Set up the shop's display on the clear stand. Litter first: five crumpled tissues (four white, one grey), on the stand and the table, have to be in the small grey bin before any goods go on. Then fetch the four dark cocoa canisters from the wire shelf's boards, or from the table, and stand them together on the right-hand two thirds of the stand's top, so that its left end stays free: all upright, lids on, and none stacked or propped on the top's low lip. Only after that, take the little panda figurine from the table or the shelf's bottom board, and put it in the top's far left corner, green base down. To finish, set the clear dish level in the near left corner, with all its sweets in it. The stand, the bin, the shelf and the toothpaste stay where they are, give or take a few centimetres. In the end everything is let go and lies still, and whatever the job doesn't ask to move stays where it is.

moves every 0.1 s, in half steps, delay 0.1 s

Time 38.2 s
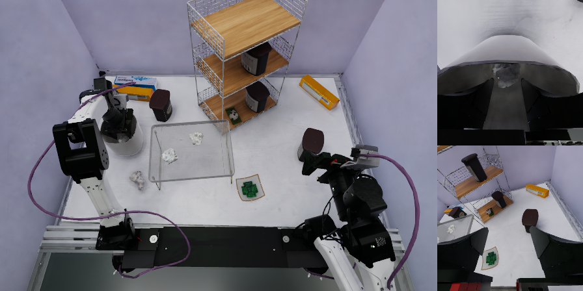C561 R566661337497510600596527500092 L397717385499597523600501501053

L505506494
L504506495
L502504494
L502502494
L501500496
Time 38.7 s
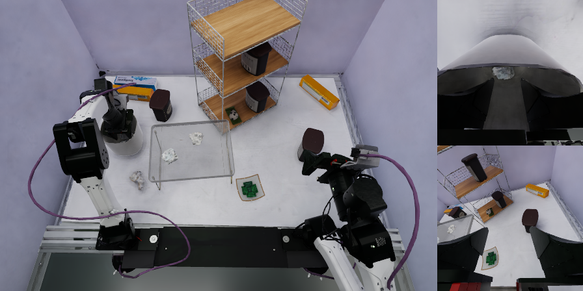C561 R566661337497510600596527500092 L397718385499598522600500501053

hold
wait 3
L500484503506500502500
L501468506510500503500
L500438510519500504500
L499410514528500506500
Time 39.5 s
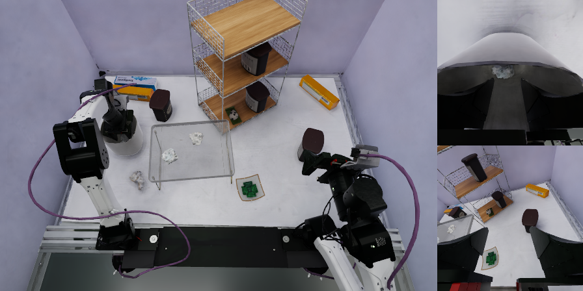C561 R566661337497510600596527500092 L397718384500598521600500501053

L499378514537502507500
L502364511540502510500
L515378506534500508529
L529398501525496506529
L556412494516490502522
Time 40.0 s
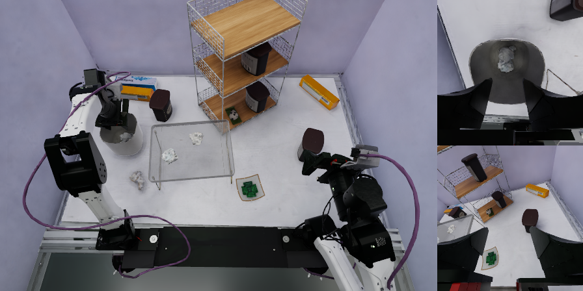C561 R566661337497510600596527500092 L398700386496592539600504500070

L583418489509484502500
L592424483506478499500
L587428480504474498500
L575438476503472500500
L572450474500470500500
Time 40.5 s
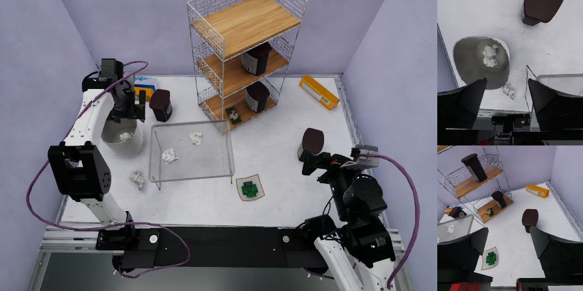C561 R566661337497510600596527500092 L415688385496591541600503503082

L573458472500470500500
L577464473501470498500
L577472473501470498500
L575478473500468500500
L575480476500470500500
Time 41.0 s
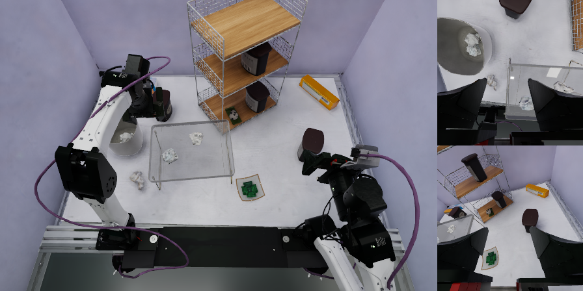C561 R566661337497510600596527500092 L433683381493592539599502514082

L574488478500470500500
L574496478497468500500
L572500476497468500500
L572498476499468502500
L571498475500470503500
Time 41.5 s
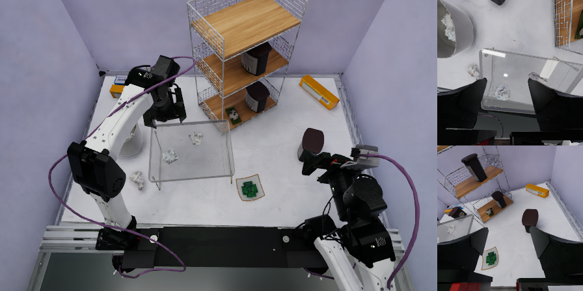C561 R566661337497510600596527500092 L451681376491593536597500524082

L565498476500470503500
L542498484502474504500
L531500485502476504500
L521500488502478504500
L523500489504480505500
